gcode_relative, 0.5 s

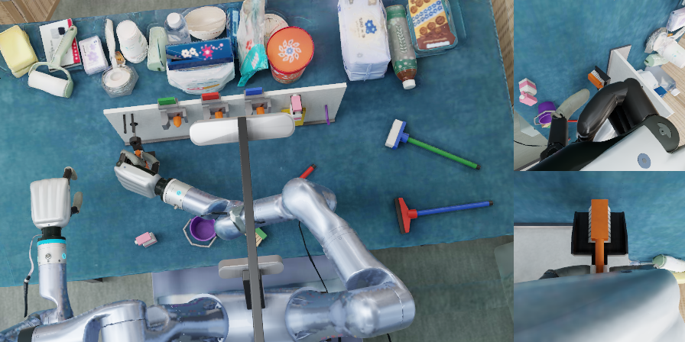R 402 246 119, 72 1 -70, -3 100 -1, 15, tips -8 95 113, -23 117 143, -32 79 99, -43 85 79, -59 88 69. L 322 379 182, 44 -49 -75, 89 11 45, 28, tips 13 93 119, 34 124 143, 27 81 76, 46 85 70, 60 86 57. Camera -5 -4 1591, 23 -2 -97, -8 -100 0

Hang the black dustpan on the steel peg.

T1 G91 G1 X24.8 Y1.5 Z-4.8 A0.0 B0.0 C0.0 S0.0
T2 G91 G1 X0.0 Y0.0 Z0.0 A0.0 B0.0 C0.0 S33.9
